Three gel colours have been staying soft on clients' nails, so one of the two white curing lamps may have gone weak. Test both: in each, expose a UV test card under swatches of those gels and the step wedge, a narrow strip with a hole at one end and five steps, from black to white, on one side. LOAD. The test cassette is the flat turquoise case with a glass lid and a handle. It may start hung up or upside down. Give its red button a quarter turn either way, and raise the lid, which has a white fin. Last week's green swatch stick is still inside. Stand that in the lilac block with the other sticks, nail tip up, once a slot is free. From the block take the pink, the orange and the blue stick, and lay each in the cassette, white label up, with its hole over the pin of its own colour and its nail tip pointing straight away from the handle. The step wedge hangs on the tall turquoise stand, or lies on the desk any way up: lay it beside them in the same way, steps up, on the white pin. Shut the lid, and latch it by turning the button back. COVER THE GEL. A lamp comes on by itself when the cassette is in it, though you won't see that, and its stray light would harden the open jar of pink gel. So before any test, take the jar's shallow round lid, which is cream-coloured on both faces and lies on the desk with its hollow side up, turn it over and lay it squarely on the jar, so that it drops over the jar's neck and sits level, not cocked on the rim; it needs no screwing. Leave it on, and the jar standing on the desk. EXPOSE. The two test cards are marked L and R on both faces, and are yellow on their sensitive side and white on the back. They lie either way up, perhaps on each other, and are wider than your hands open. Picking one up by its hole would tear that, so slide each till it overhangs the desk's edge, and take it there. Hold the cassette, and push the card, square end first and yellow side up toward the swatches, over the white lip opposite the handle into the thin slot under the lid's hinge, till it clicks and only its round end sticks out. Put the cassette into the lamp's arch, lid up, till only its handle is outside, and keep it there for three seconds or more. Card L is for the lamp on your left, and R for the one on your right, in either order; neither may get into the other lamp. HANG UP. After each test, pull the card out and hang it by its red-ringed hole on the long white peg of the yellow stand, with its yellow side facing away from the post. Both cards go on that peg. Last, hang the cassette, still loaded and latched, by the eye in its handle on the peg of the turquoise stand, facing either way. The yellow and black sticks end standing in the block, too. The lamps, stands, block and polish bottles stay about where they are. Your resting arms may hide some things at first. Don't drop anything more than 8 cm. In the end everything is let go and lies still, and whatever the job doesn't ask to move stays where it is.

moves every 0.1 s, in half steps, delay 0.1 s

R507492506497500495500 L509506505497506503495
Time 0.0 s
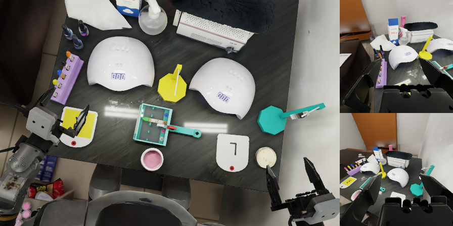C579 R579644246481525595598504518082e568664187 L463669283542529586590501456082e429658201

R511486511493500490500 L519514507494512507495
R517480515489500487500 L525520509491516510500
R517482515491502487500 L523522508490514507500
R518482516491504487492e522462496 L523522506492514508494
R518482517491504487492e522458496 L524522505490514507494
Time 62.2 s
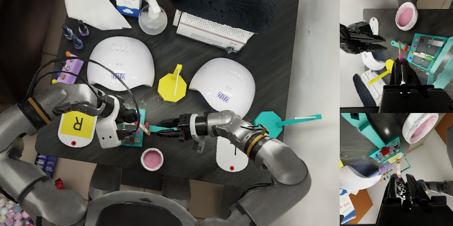C579 R513687266412548496478452415022e574632239 L501687271562576483422561487005e436645256

L502504492e501512498
L500504494
hold
L501496502
hold
hold
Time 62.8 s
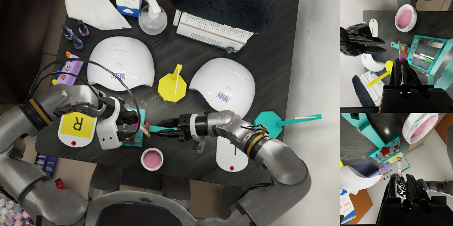C579 R513687266412548496478452415022e574632239 L501688270562576481421560487005e436647255

hold
hold
hold
hold
R494504500
R487506501502498501500
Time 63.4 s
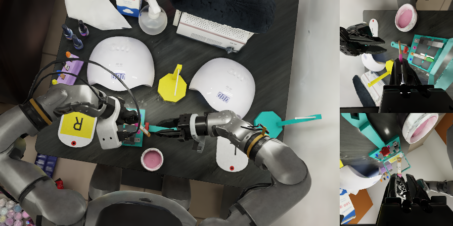C579 R513687266412548496478452415022e573632240 L501687270562576482421560487005e436647255

R485508500
R487510501504498501500
R488510499
R488510499
R490508499
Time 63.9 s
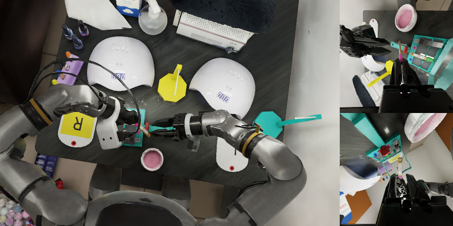C579 R509688266412547496479453414022e572634241 L501687270562576482421560487005e436647255

R490508499502498501500
R492508500
R492508498
R492506498502500501500
R494504498
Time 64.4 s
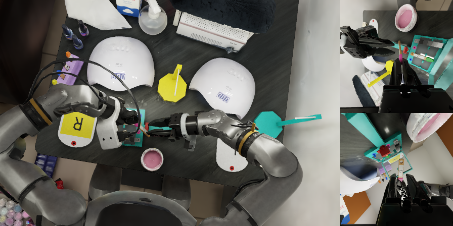C579 R507690266412547496479454414022e571635242 L501687270562576481421560487005e436647255

R492506498
R492506498
R490506497
R490506497
R490508497
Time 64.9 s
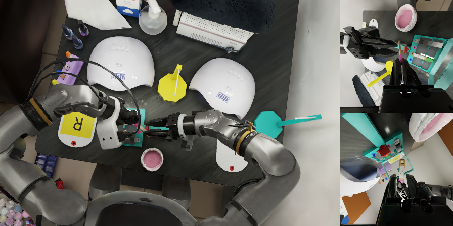C579 R506690266412547497479455413022e570636243 L501687270562576481421560487005e436647255

R495506496e492498508
R497504497e494496507
R499504498
R499502498500500500485
R501502498500500500485
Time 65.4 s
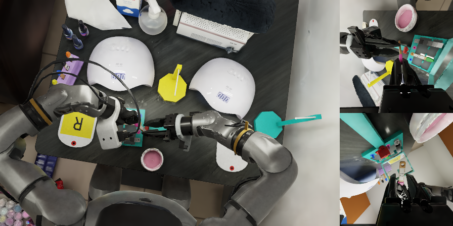C579 R504691266412547497479455413018e569636244 L501687270562576481421560487005e436647255

R501502498500500500493
hold
hold
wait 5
L501500498498500499514
L501500498498498499514
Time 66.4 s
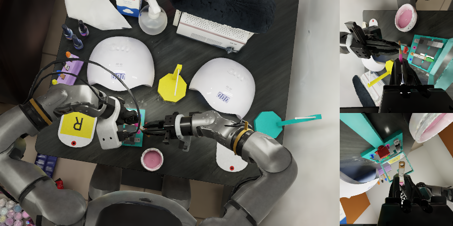C579 R504691266412547497479455413010e569636244 L501687270562577482421560487007e436647255

L491490502498498499509
L484480504
L486478504
L488476507
L483474508
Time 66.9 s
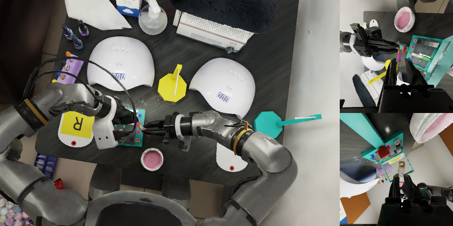C579 R504691266412547497479455413011e569636244 L499685270562577481421560487018e435645254

L483476508
R495504495502496492500 L487480515509498496500
R493506490504494485500 L489484524518498495500
R489508487506492479500 L486486534524498494500
R489508487505492483500 L488492528519498497500
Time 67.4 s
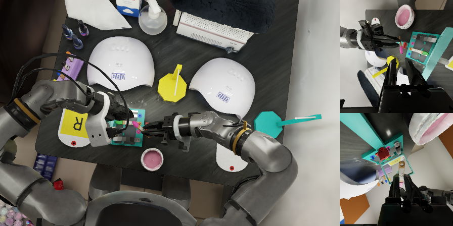C579 R504692265414550496479457412011e569635245 L496681273563576485422562488018e433643253

R490508491505492481500 L486492529521496498500
R489508495506492479500 L485490531523496498500
R489508495506492477500 L482490534526496497500
R493508496505494481500 L486492527521498498500
R494506498505494483500 L482492528523498500500
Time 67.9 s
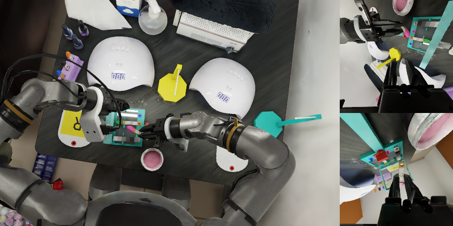C579 R502694263424565493478465409011e565631248 L494679279565576499424565499018e432641251

R496504501505494481500 L478492527525498501500
R496504501506492479500 L473492530524498503500
R496504501503494480500 L475492528522498502500
R498504501505494483500 L475496524522500502500
R497502503505496483500 L469502522519500505500
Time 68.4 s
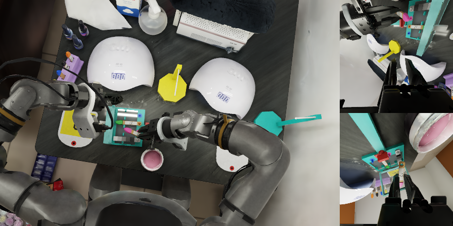C579 R501695263434574492479471407011e561628251 L490678283566575510424565508018e430640249

R498500506507496483500 L467504522519500505500
R497500503505496483500 L467504522519500505500
R496500505506496485500 L467504522519500507500
R498500508507494483500 L470508519517502507500
R499500510508494479500 L469514514514502508500
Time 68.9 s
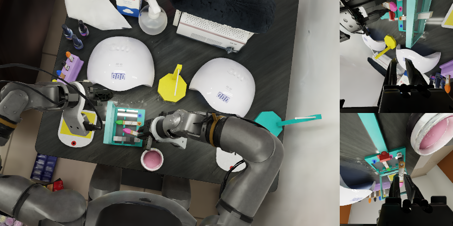C579 R501696263444583492480477405011e556624253 L484679287564575518423561518018e428639246

R499500510508494479500 L468518512512500508500
R499500510509496482500 L472514511512500508500
R496506513512494480500 L483506510509500505500
R492510514513490477500 L492500508505498504500
R491512516513490477500 L494498507
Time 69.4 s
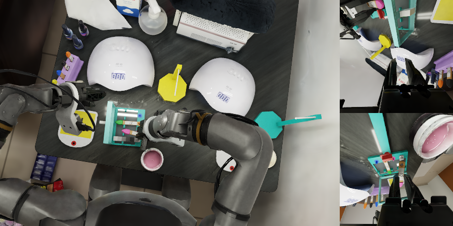C579 R500697263459591493484485402011e549622255 L479682288561576523421556524018e427639244

R491512516511494482500 L495498505
R492510514510498488500 L496498505
R492508514508498492500 L496498505
R492506514508498494500 L497498503
R492506512506498493500
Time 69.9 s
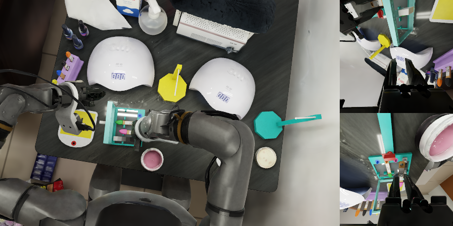C579 R499700264470595496488492401011e541622256 L478682288560576524420555524018e427639244

R492506512506498493500
R493506510505498495500
R494504513507498496500
R495504511505498495500
R495506509505498495500
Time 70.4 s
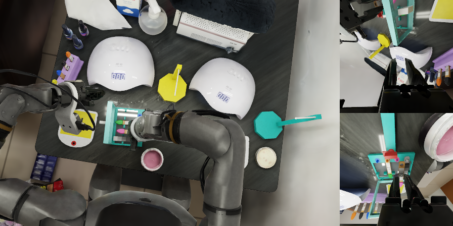C579 R497702264473596497490494401011e537623257 L478682289560577524420555523018e427639244

R495506511505500495500
R497506512505500495500
R497508510505498495500
R498508508505498495500
R498508508506498493500
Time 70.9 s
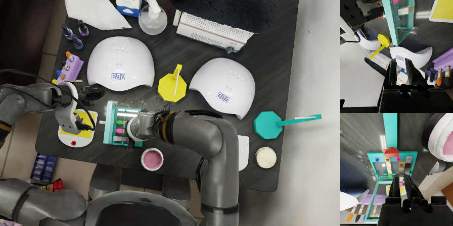C579 R496704265476597499492497400011e534624257 L478682289560576524420555523018e427639244

R498506508505500495500
R500504508
R502500509
R500500506
R501502504
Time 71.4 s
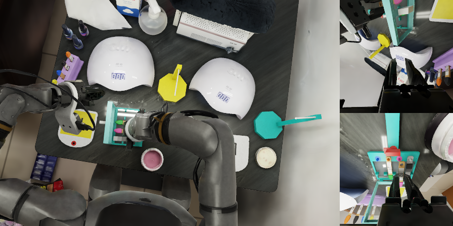C579 R495705265478598500493499400011e533625257 L478682289560576524420555523018e427639244

R501500504
R501500504
hold
hold
hold
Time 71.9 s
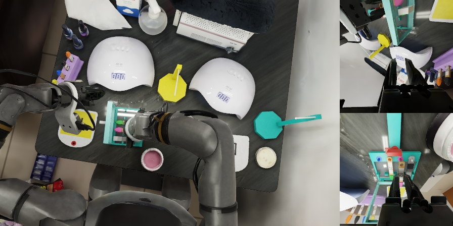C579 R495705266478598501493500400011e533625257 L478682289560576524420555523018e427639244

hold
R500504500
R499508502
R498510501
R496510501
R496510501
R498510501501502498500
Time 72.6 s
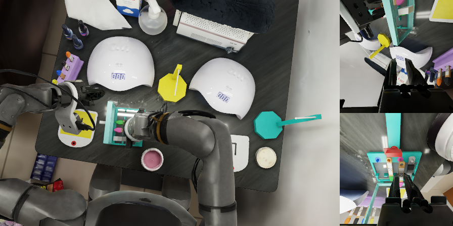C579 R495706266479598501492499400011e532626257 L478682289560576524420555523018e427639244

R498512501
R499510502
R500508500
hold
hold
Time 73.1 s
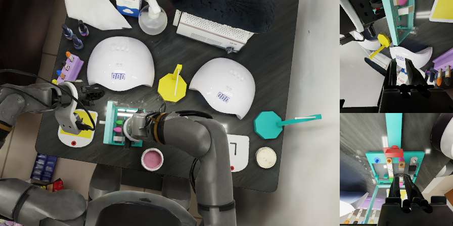C579 R494708266479598502492500400011e531628257 L478682289560576524420555523018e427639244

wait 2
R502502501
R502504501502502501500
R500506500
R500506500
R498506499
R498506501
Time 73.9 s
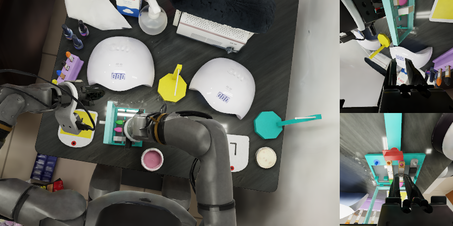C579 R495709266480598503491501400011e531629257 L478682289560576524420555523018e427639244

R498506499
R498506499
R498504499500498500506
R498502499500498500506
hold
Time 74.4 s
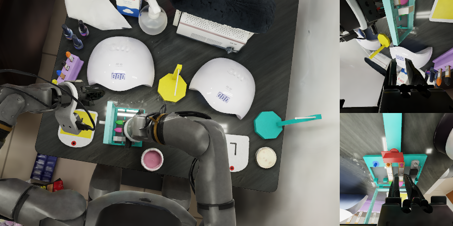C579 R494711266480598503490501400013e531630257 L478682289560576524420555523018e427639244

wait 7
R500492500
R500486500
R500480500
R498476501
R498472499
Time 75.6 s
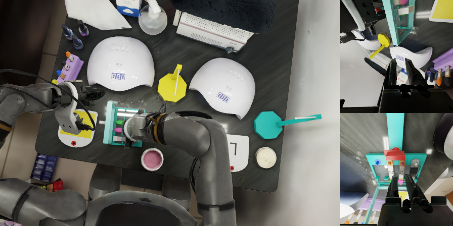C579 R495709267480598503492502400015e531628257 L478682289560576524420555523018e427639244

R498468499
R503470505499500502500
R507472512499500504500
R508476517498500506500
R504486516
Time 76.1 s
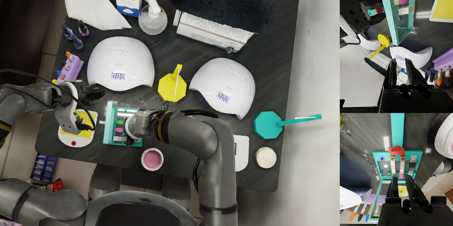C579 R496703268479598502491500400015e533624257 L478682289560576524420555523018e427639244

R498494514
R498500514502498499500
R498500514
R498502514501498496500
R500500515
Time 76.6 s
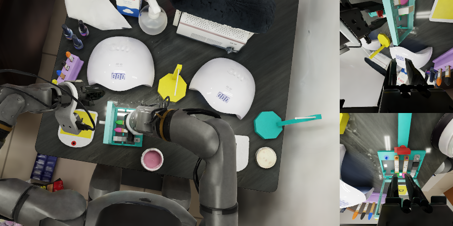C579 R496703270478598501492500400015e533623257 L478682289560576524420555523018e427639244

R500502515
R501500513
R500500508
hold
hold
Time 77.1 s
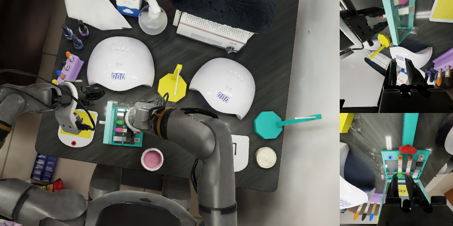C579 R495703272479598502492500400015e532624257 L478682289560576524420555523018e427639244

hold
R501506502
R502512501
R500514500501498498500
R499512502
R499512504
